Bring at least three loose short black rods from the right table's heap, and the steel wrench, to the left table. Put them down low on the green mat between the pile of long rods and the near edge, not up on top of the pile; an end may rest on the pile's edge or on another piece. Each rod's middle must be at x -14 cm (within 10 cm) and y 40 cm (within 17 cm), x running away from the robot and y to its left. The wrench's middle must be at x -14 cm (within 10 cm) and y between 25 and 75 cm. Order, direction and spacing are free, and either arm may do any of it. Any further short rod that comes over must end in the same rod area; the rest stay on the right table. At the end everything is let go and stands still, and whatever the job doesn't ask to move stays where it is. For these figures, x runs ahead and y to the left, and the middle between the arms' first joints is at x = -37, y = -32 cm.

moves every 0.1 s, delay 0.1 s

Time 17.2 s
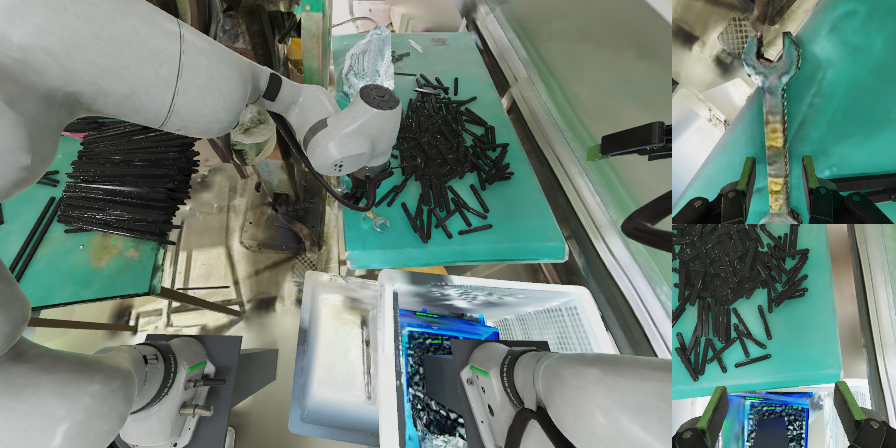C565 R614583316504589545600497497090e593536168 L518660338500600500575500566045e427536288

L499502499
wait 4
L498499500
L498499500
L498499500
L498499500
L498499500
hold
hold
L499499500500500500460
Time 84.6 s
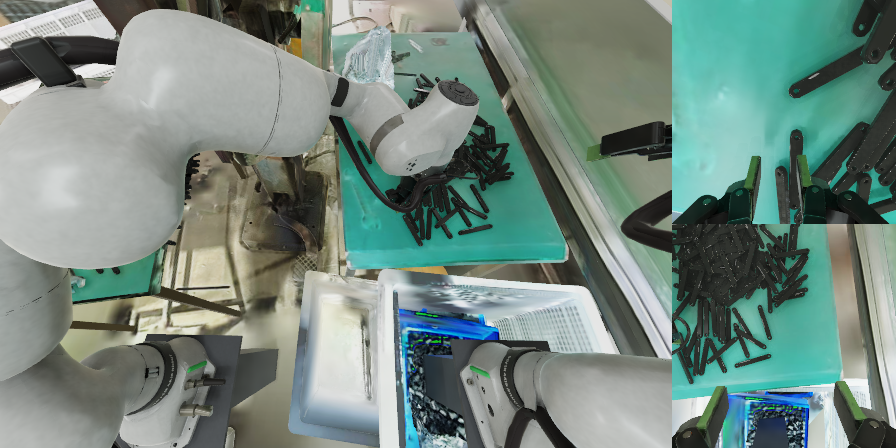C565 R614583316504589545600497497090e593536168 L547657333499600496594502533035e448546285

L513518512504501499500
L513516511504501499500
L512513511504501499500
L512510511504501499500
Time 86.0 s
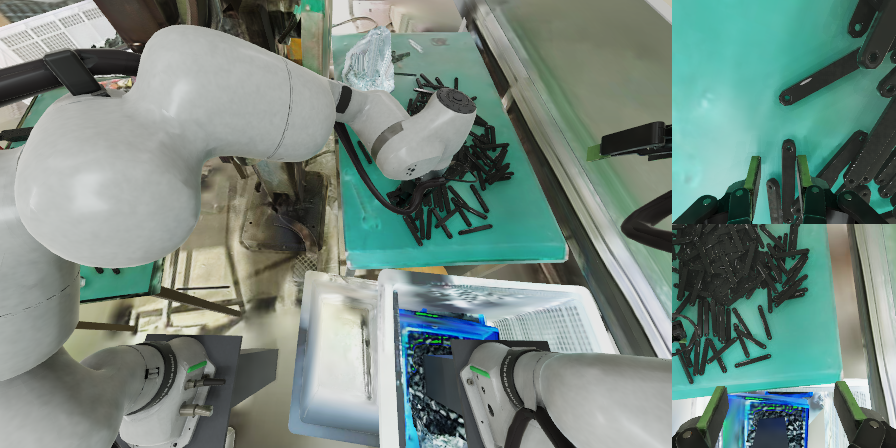C565 R614583316504589545600497497090e593536168 L549660334500600497594501533035e450549286

L506505507503501500500
L506505507
L506505507
L506505507
L506505507
L506505506
L505504504
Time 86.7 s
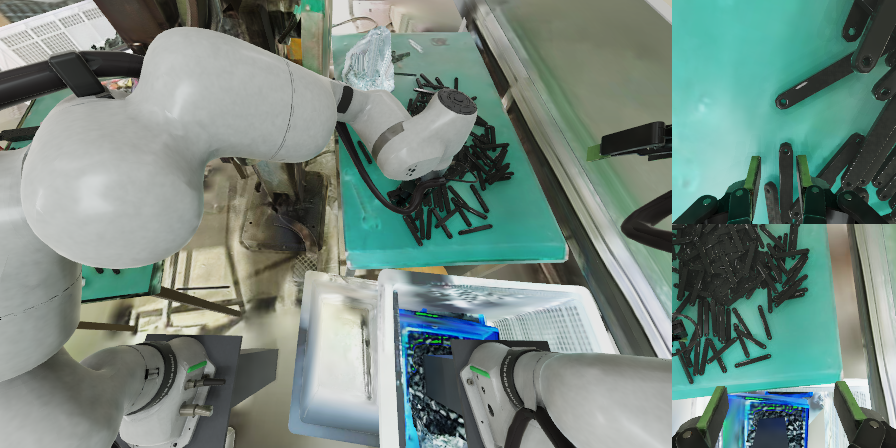C565 R614583316504589545600497497090e593536168 L550661335499600499595501531035e450550286

L503503502
hold
hold
hold
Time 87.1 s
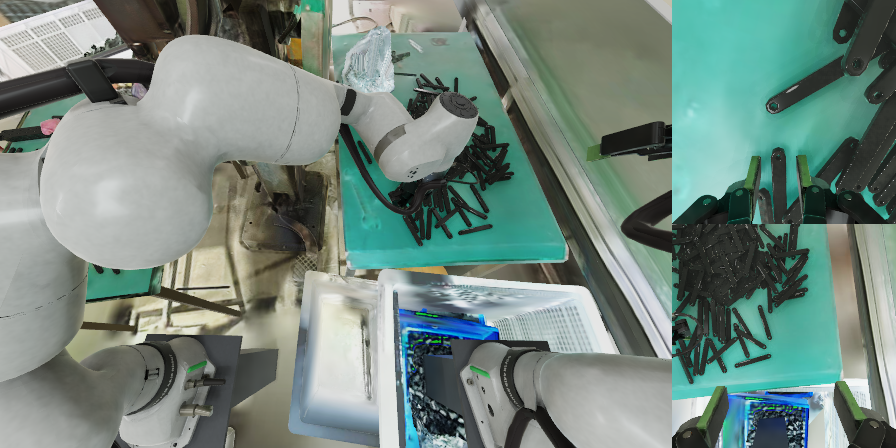C565 R614583316504589545600497497090e593536168 L551662335500600500595500531035e451551286

L499498500
L499498500
L499498499
L499499499
L498499499
L498499499
L498499499
L498499499500499500465
L498499499500499500465
L498499499500499500468
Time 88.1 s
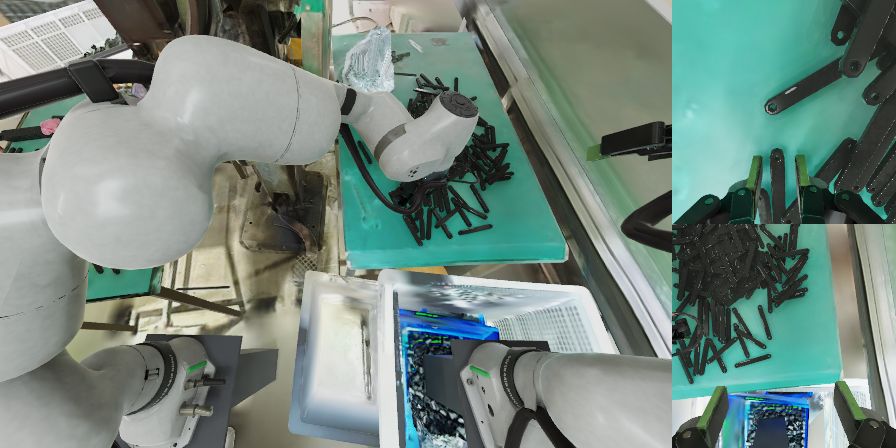C565 R614583316504589545600497497090e593536168 L551662336500600500595500531023e451551286

L498499499500499500478
L498499499500499500487
L498499499500499500488
L498499498500499500488
L498499498
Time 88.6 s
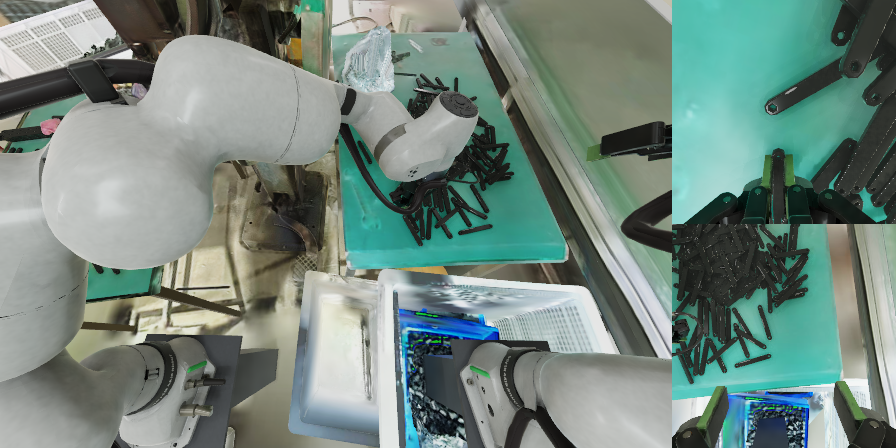C565 R614583316504589545600497497090e593536168 L551662336500600500595500532012e451551286

L498499498
L498499498
L498499498
L498499498
L497499500
L496498502
L493496508
L490494514
L489486516
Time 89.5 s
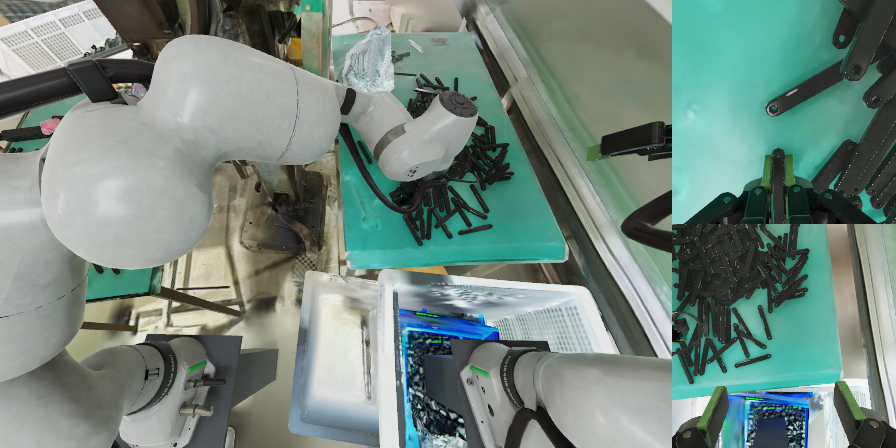C565 R614583316504589545600497497090e593536168 L550662337500600500595500533012e451550286

L490477516
L492469512
L494464507
L495467503497502501490
